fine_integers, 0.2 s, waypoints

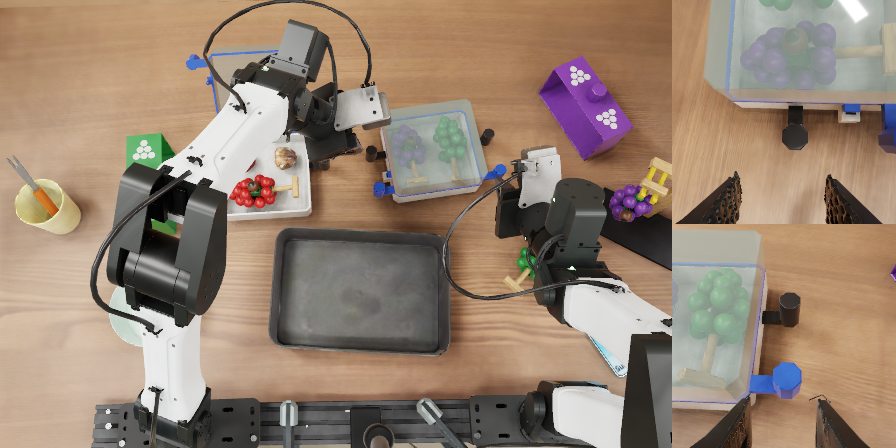R 348 -233 84, 81 14 -57, 16 -99 -1, 29. L 424 9 97, 13 -54 -83, -99 -16 -5, 44. Camera 28 34 902, 30 0 -95, -2 -100 -1
34800,-23326,8404,-27047,-2163,-14181,2860,42422,879,9661,20592,-17767,6629,4365

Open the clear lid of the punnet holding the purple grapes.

34298,-23620,7375,-27325,-1870,-13851,2845,41899,601,7732,20265,-17523,6086,4366
